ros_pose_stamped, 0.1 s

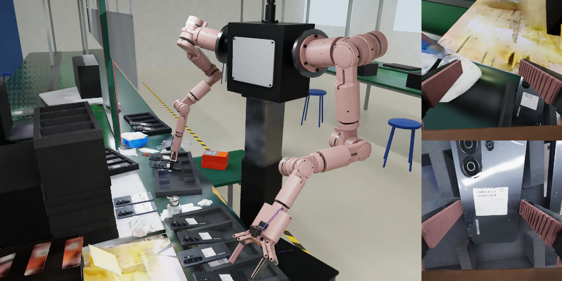R 124 -540 23, 20 -13 -97, -63 -78 -2, 81. L 570 447 192, 74 1 -68, -1 -100 -2, 81. Base. Camera 1145 1008 849, -60 -72 -34, -77 64 0
right_pose: {position: {x: 0.1239, y: -0.5400, z: 0.0229}, orientation: {x: 0.935, y: -0.332, z: 0.118, w: 0.030}}
right_gripper: {position: 0.0810}
left_pose: {position: {x: 0.5696, y: 0.4475, z: 0.1922}, orientation: {x: -0.915, y: 0.008, z: -0.403, w: 0.009}}
left_gripper: {position: 0.0808}
base: {forward: 0.0000, left: 0.0000, turn_left: 0.000}

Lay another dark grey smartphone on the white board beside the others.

right_pose: {position: {x: 0.1233, y: -0.5405, z: 0.0228}, orientation: {x: 0.936, y: -0.332, z: 0.117, w: 0.031}}
right_gripper: {position: 0.0655}
left_pose: {position: {x: 0.5697, y: 0.4472, z: 0.1923}, orientation: {x: -0.915, y: 0.007, z: -0.403, w: 0.009}}
